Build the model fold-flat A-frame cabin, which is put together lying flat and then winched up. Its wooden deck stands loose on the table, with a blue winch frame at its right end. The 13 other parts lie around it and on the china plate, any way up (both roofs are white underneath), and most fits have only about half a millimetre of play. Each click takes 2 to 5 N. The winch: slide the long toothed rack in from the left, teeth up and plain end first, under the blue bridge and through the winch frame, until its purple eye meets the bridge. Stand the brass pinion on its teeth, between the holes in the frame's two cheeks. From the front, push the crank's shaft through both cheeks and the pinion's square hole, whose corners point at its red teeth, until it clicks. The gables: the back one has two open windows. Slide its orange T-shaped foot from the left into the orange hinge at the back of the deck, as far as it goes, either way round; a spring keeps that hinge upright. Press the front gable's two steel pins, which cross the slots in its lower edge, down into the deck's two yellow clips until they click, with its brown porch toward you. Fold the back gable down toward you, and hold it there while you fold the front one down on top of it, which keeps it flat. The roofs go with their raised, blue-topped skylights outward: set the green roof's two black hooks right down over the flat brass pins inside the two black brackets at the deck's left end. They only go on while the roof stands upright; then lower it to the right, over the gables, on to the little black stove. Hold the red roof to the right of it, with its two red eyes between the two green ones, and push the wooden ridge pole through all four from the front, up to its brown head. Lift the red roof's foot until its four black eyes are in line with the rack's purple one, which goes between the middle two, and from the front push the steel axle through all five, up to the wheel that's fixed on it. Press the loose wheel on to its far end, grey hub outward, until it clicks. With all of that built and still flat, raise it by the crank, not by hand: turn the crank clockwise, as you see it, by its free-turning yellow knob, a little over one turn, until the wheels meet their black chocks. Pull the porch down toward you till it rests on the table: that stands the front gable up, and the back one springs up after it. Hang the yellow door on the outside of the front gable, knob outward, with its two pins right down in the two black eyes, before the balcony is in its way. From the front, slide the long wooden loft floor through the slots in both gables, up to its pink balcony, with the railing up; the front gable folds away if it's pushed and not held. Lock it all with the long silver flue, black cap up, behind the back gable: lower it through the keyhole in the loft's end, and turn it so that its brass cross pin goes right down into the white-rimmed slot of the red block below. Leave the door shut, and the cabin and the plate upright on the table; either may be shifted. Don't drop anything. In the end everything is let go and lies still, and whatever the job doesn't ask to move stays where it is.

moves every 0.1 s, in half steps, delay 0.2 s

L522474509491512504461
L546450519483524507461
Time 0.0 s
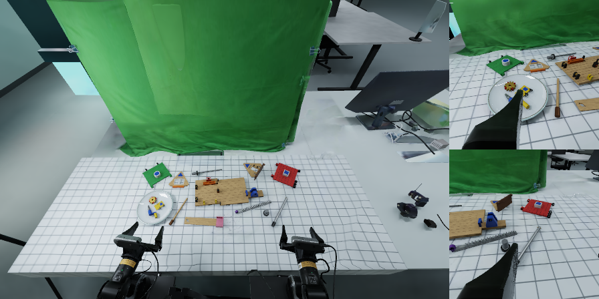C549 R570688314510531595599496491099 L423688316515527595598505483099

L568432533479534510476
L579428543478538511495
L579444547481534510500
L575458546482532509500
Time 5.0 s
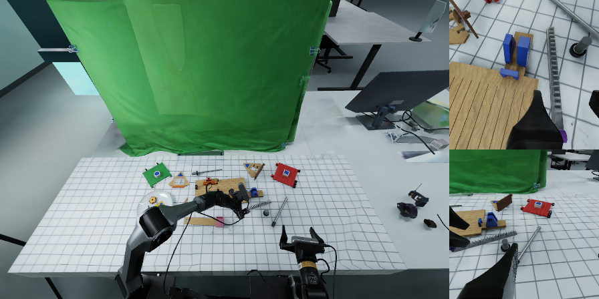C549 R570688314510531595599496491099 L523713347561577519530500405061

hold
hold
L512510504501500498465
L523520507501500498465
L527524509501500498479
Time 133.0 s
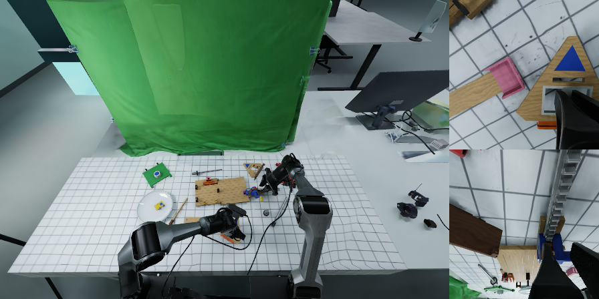C549 R545711368458591496512502401028 L505717318510599513585498448009

L504518488
L503518490
L502520492
L502522492
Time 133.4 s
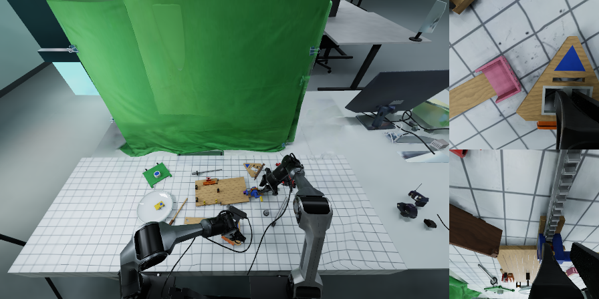C549 R545711368458591496512502401028 L505720317510599513585498447009

L502518492
L500510491
L500506491
L500504491
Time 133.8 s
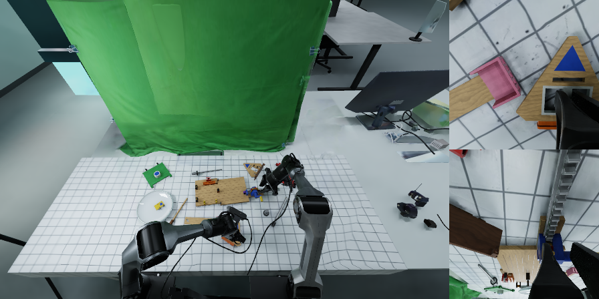C549 R545711368458591496512502401028 L505723317510599513585498447009

L502504492
L502504492
L501502494
L500502496
hold
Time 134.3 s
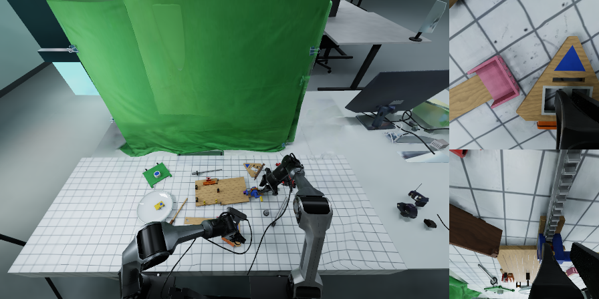C549 R545711368458591496512502401028 L505723317510599513584498446009

hold
hold
hold
L500500500500500500515
L500500500500500500515
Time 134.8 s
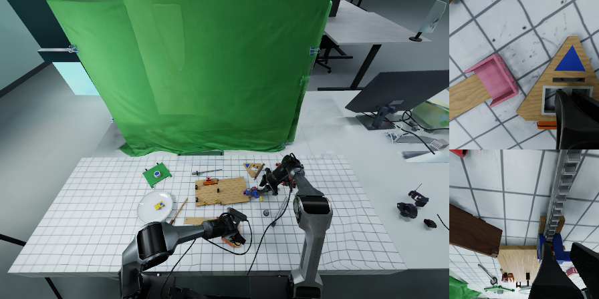C549 R545711368458591496512502401028 L505723316510599513584498446009

L500500500500500500511
hold
hold
hold
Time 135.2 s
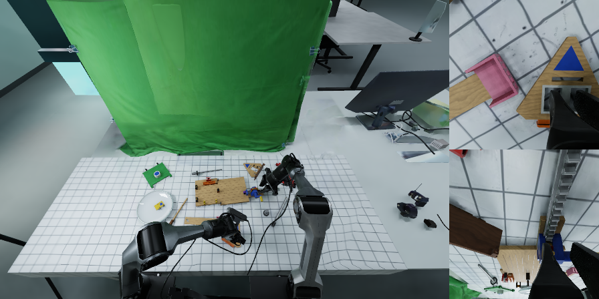C549 R545711368458591496512502401028 L505723316510599513584498446023

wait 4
L499484497
L498468495
L496456491
L495446493
L496456495
L499470497
L499482497
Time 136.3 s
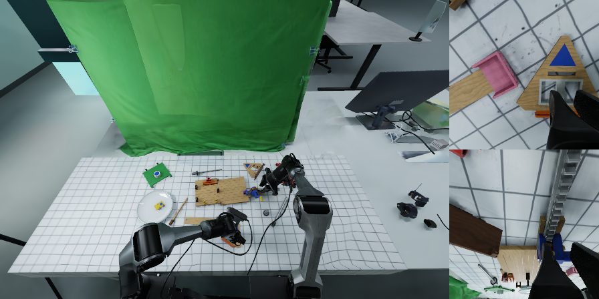C549 R545711368458591496512502401028 L505719315510599513584499446023

L501486498
L501486498
L501486498
L501488498
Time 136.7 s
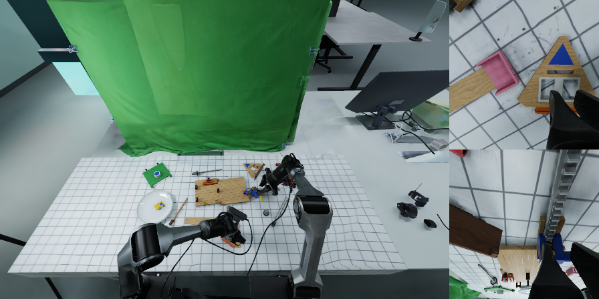C549 R545711368458591496512502401028 L505718315510599513584499446023

L501492498
L500496500
hold
hold
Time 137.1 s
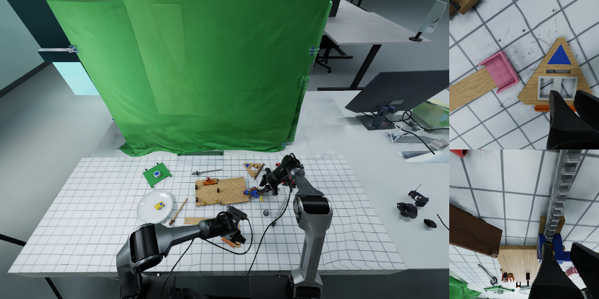C549 R545711368458591496512502401028 L505716315510599513584499446023

hold
R488476494504494497532 L481488519501498498500
R475450487508486497532 L460478538500496496500
R466432483509482496517 L444474552500494496500
R456434477511476497500 L430476556500492496500
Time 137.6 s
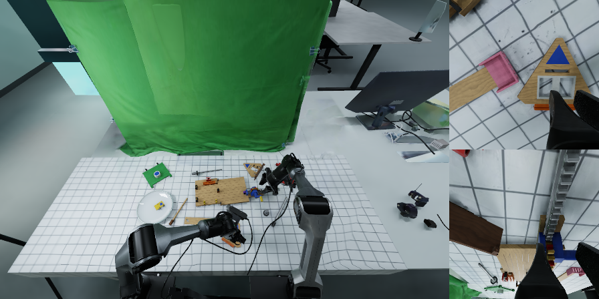C549 R545709368458591497513503401050 L504714316511598513584498445023

R448444473513474496500 L426478552501492494500
R448454473513474496500 L431478546503494495500
R447468464511472497500 L432478544504494493500
R443480453506470497500 L431478543506494492500
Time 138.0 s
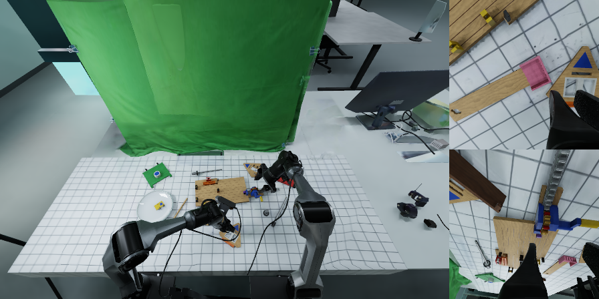C549 R538698366460592500524511404059 L493709324513598514586495449023

R445488449504468497500 L432478541506494492500
R445498445502468496500 L429478538506494492500
R446506439497466496500 L425478536506494492500
R449510438497468496500 L427480532508494493500
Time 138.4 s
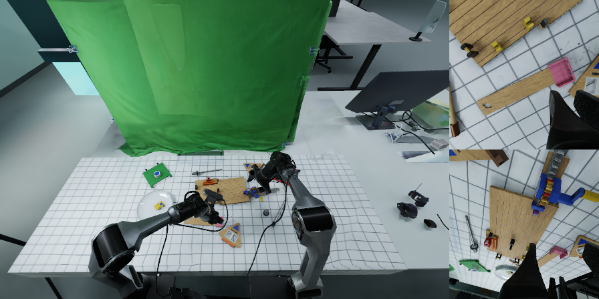C549 R529693360462592499539515409059 L482704331517597516587493452023

R453518433495468497500 L425482529510494494500
R455522430492466498500 L422482525510492494500
R459524432492468498500 L423484523510492494500
R461528428490468497500 L421484518512492495500
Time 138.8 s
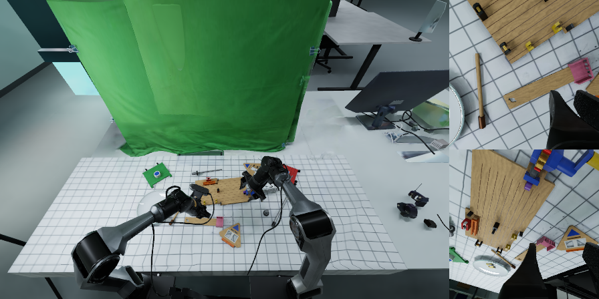C549 R521693350463593492554514417059 L469700335519596521589492454023

R463532423488468498500 L418484514514492494500
R467534424488470498500 L420486511513492496500
R472540423486470497500 L420488506515492497500
R476542425486472497500 L418490503515490497500
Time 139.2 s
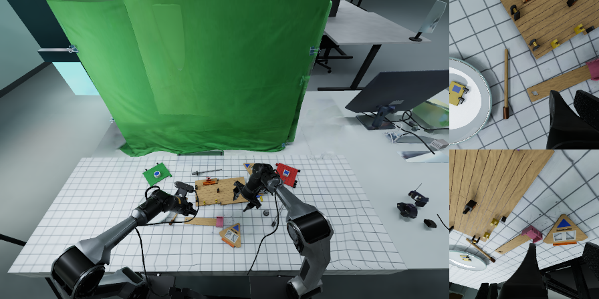C549 R514697339467592481567509427059 L456696337521594527590492458023

R478542430488474498500 L423490501516490499500
R485532452491482500500 L447494502512492499500
R485534463495486502500 L457498500511494501500
R484536469496490500500 L458500499509494500500
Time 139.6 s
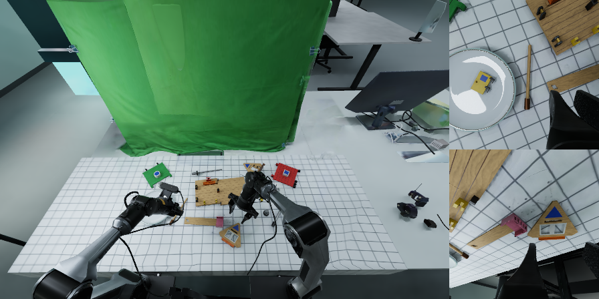C549 R511703328472591470578503437059 L443693337521591535592494461023

R483538471496490500500 L459500497509494500500
R484536474496492500500 L465500498509494500500
R488532476497492501500 L470500501509494500500
R490528479497494501500 L477502501506494501500
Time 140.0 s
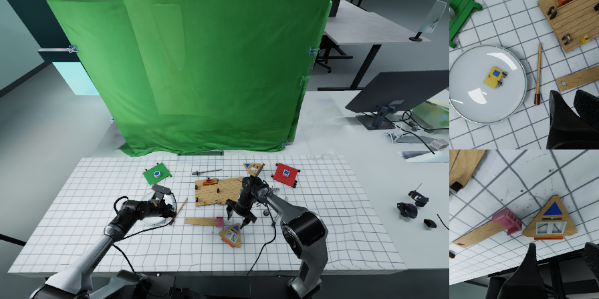C549 R509707324474591467581502442059 L437692335520590539593495463023

R491526482497494501500 L479502502506494501500
R491526482496494500500 L479502502506496501500
R491526482496496500500 L477502501506496501500
R491524482 L479502502506496501500
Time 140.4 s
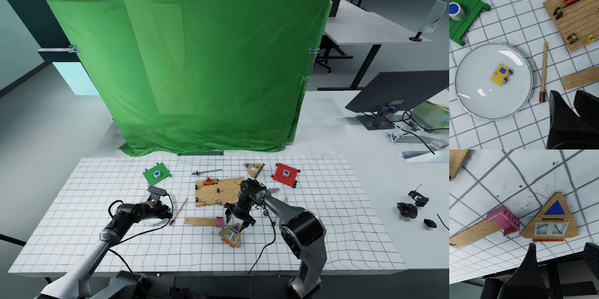C549 R508709321475591467583502444059 L434692335519589542593497465023

R492520485 L487502504
R495516488 L491504504
R496514491 L495504506
R496514491 L495504506
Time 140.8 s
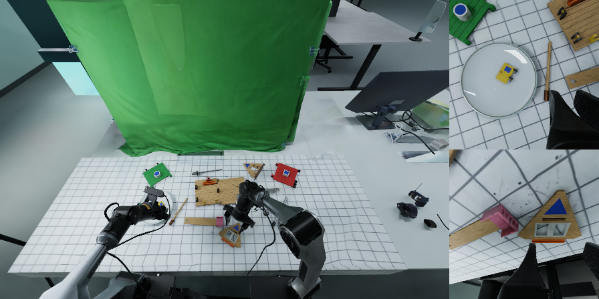C549 R508711320475591466583502445059 L432692334518588544594498465023

R497514492 L495504504
R496512491 L495504504
R497510494 L495504504
R497506496 L496502503
hold
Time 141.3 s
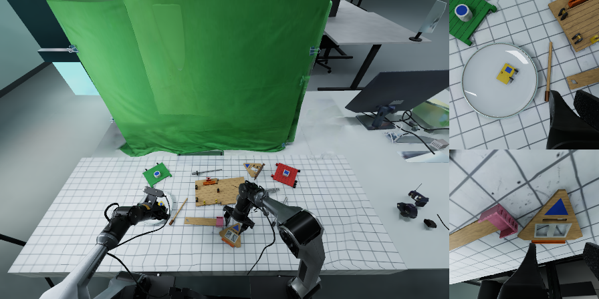C549 R507712319476590465584501445059 L431692334518588545594498465023

hold
hold
hold
R497518492500498500467
R496532487500496500467
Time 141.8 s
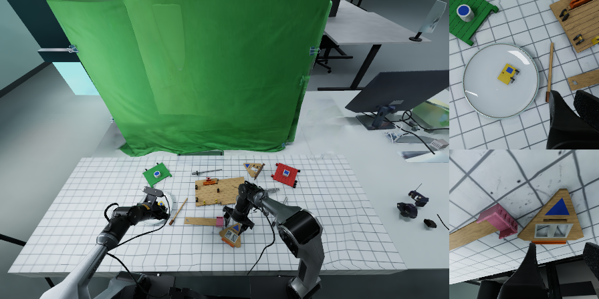C549 R507713319476590465584501445059 L431692335518587545594498466023

R492538485500496500481
R494526490
R495520493
R497518494
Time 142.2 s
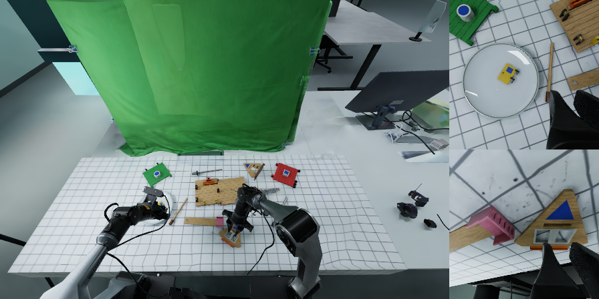C549 R507717317476590464585501447026 L431692335518587545594498466023

R497518494
R497516494
R496516495
R496516495
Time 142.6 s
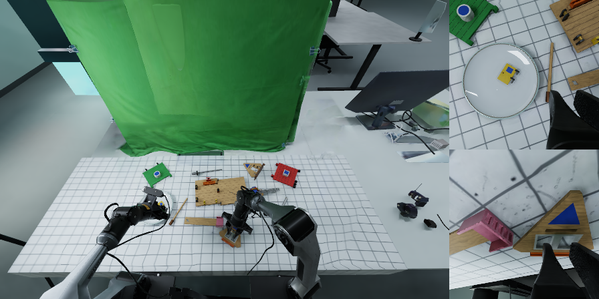C549 R506720316476590464585501447026 L431692335518587545594498466023

R496516495
R497510496
R499506497
hold
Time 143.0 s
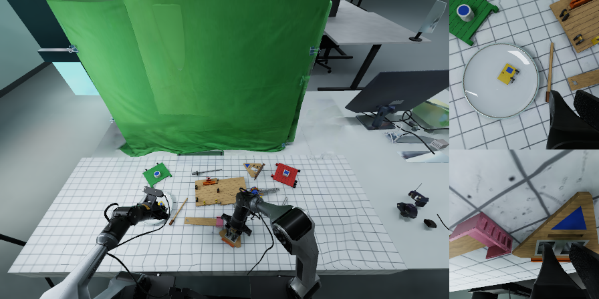C549 R505723315476590464585501447026 L431692335518587545594498466023

hold
hold
R501502498500500500474
R501502498500500500474
R500502500500500500489
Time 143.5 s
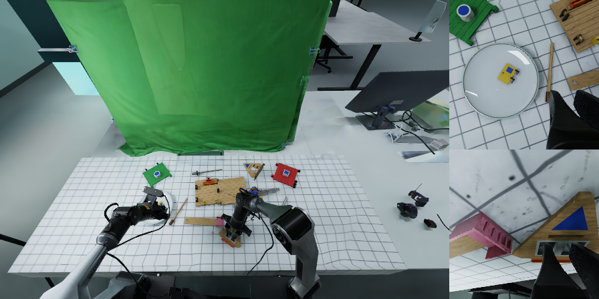C549 R505723314476590464585501447019 L431692335518587545594498466023

R500502500500500500491
R500500500500500500491
R500500500500500500491
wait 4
R499478502
R499454502
R480440517509496509492
R460432529516492517492
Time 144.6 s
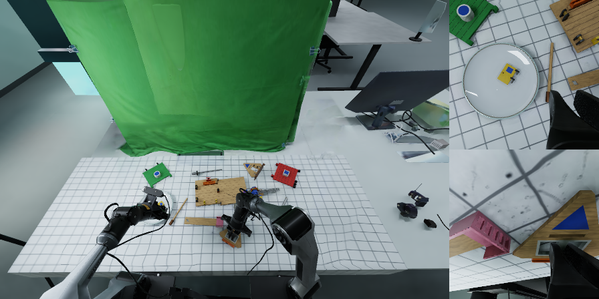C549 R505723314476590463585501447009 L431692335518587545594498466023

R443436540524488524492
R434442545528486528492
R448454536524488524492
R444456543527488525492
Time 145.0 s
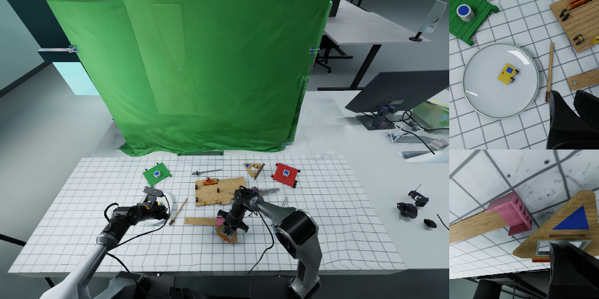C549 R499716318470591469586512451009 L431692335518587545594498466023

R437454548531488527492
R448458540525490522492
R444456543528490524492
R437454548532488525492
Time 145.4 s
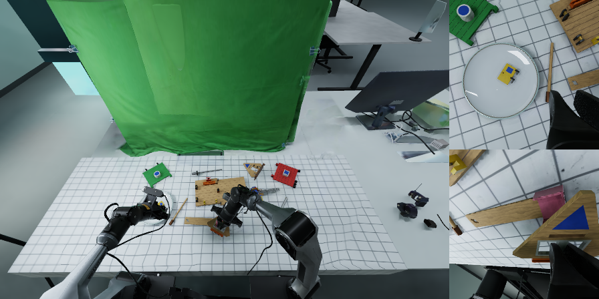C549 R491712323461590478587528460009 L431692335518587545594498466023

R449460541525490522491
R445458546529492522491
R439458548533490524491
R450464540526492520491
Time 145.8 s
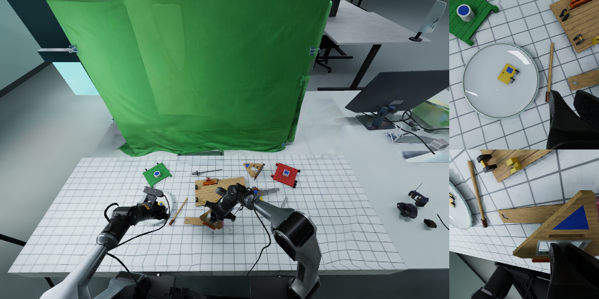C549 R483708329452587488585543469009 L431692335518587545594498466023

R446460544530492520491
R440456550535492523491
R451460542529494517491
R448456548533494519491
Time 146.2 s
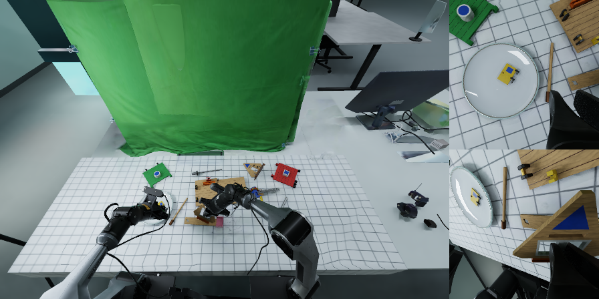C549 R475705335444583498581555480009 L431692335518587545594498466023

R443454554537494519491
R436452564546494519491
R434450567551494519491
R437450569552498518491
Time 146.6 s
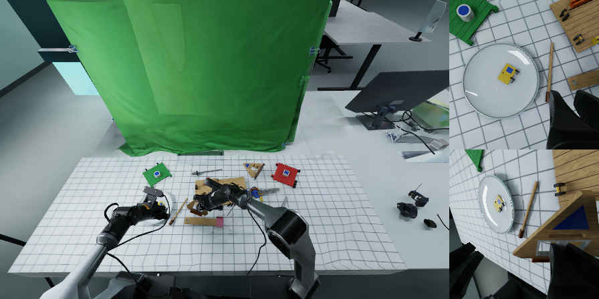C549 R466702342437577509577564493009 L431692335518587545594498466023

R442452569553500516491
R450454571553502511491
R455456574553504507491
R462460573553508502491
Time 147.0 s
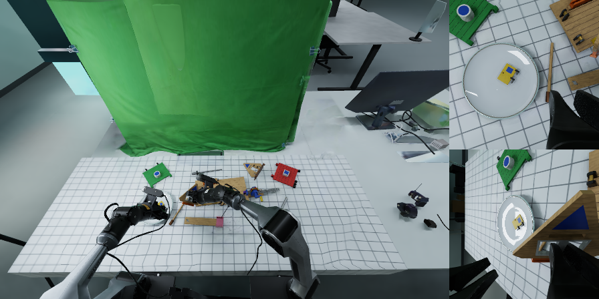C549 R457699352431567527572569512009 L431692335518587545594498466023

R468464571552510500491
R476470569552512495491
R481474567550514490491
R490478562548516486491
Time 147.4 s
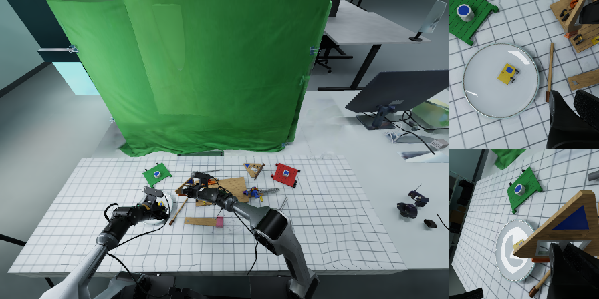C549 R451698362433558547573562527009 L431692335518587545594498466023

R497480559545516483491
R504484554542518479491
R510488550541518476491
R514492543539520473491
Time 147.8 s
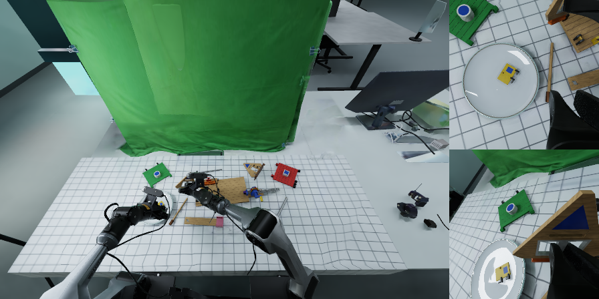C549 R451701371444551565582547534009 L431692335518587545594498466023

R516492540535520471491
R519492532532520469491
R522494527528520467491
R520494522524518472491
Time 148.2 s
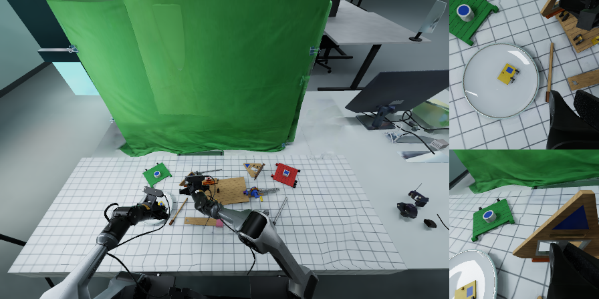C549 R454705377460547579592524532009 L431692335518587545594498466023

R517496515518514478491
R511490513514510485491
R503486513511506492491
R498484512507504499491
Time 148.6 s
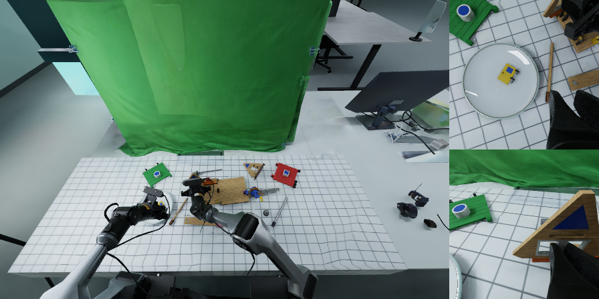C549 R458710379476544586597503525009 L431692335518587545594498466023

R494484511507502504491
R494484511506502505491
R494486512506500505491
R494486512504500505491
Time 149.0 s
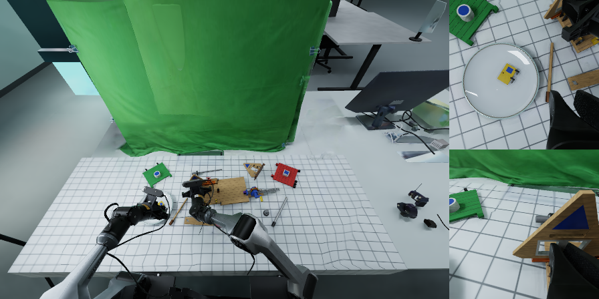C549 R460712379480544588597498522009 L431692335518587545594498466023

R493486510504500505491
R492484507503500506491
R494484508
R494484508502500505491
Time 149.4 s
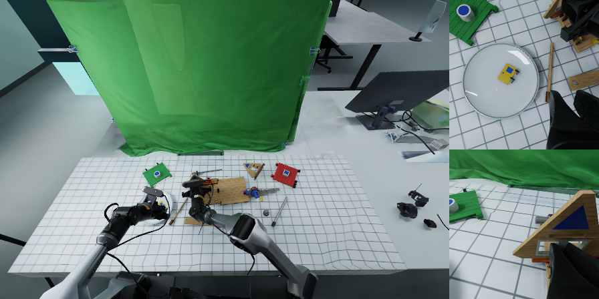C549 R459712380481542589597498522009 L431692335518587545594498466023

R494484508
R493486505
R494486503
R495488502
R495490502
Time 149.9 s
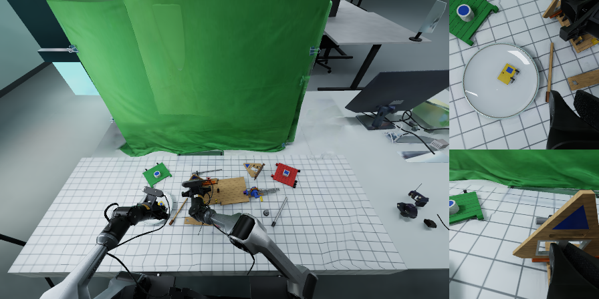C549 R459712380481542589598498522009 L431692335518587545594498466023

R497492501
R497492501
R499494502
R500494500
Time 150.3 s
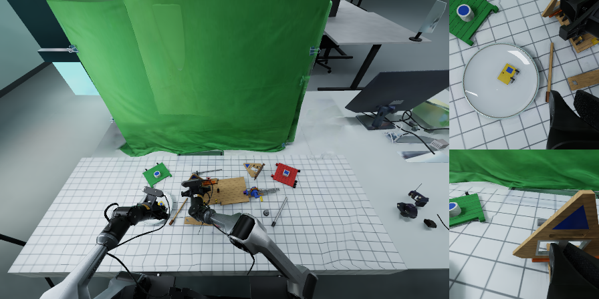C549 R458711380480542589598499522009 L431692335518587545594498466023

R500496500
R500496500
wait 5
R504504502
R506508501
R508512502
R510514503
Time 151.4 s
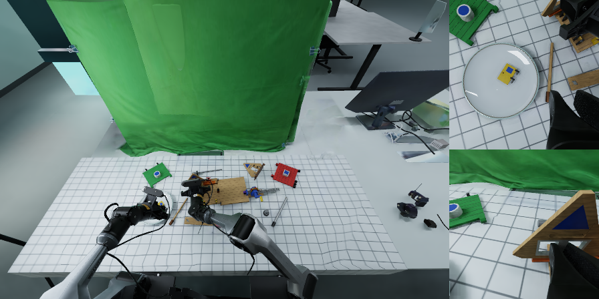C549 R458711380480541589597500522009 L431692335518587545594498466023

R510514503
R510514503
R512512504
R512512504
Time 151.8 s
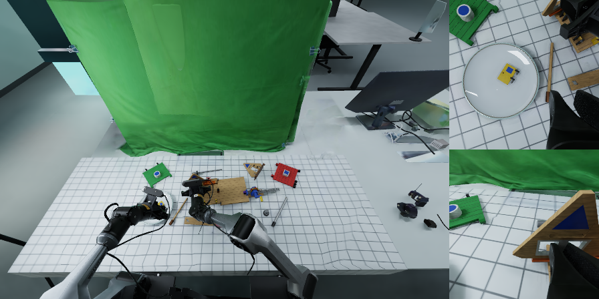C549 R459711381480541589598500522009 L431692335518587545594498466023

R512510504
R510508503
R507506499
R505506498
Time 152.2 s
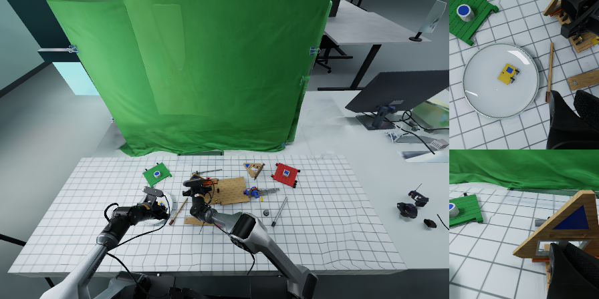C549 R460712381480541589598500522009 L431692335518587545594498466023

R504506497
R505506496
R503506495
R503506495
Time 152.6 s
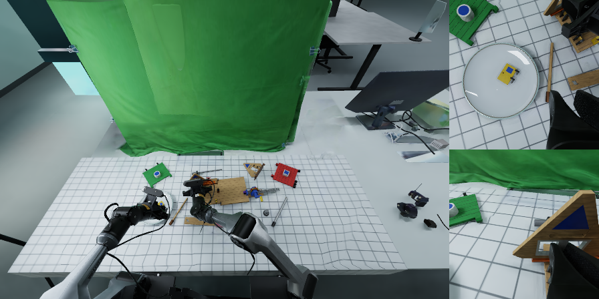C549 R460712381480541589597500522009 L431692335518587545594498466023

R503506495
R503506495
R503506495
R503506495
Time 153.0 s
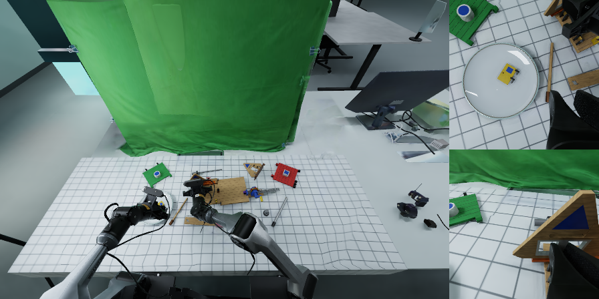C549 R460712381480541589597500522009 L431692335518587545594498466023

R505506496
R504506497498502499491
R507504499498506499491
R508504502498508499491
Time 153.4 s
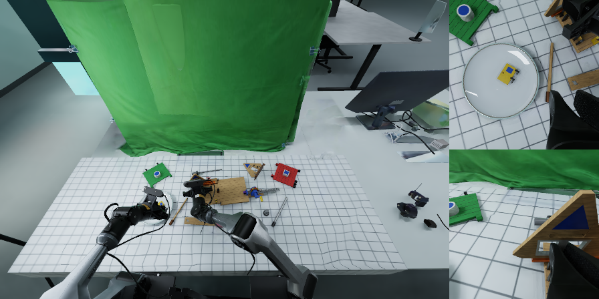C549 R460712380479541589597500523009 L431692335518587545594498466023

R512504504500510500491
R511504506500510500491
R507504504500508500491
R503504504
